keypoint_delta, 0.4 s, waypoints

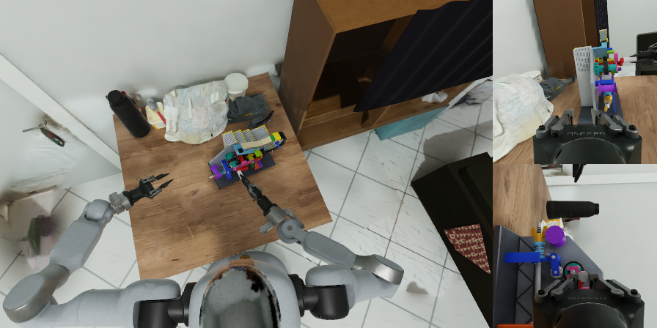R -32 1081 354, -64 0 77, 0 -100 1, 16. L -339 1091 358, 78 25 57, 56 13 -82, 30. Camera 1264, -1 93 36, 100 1 0

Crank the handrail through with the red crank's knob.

R520483509502482503502513502 L500501500498499503503500496
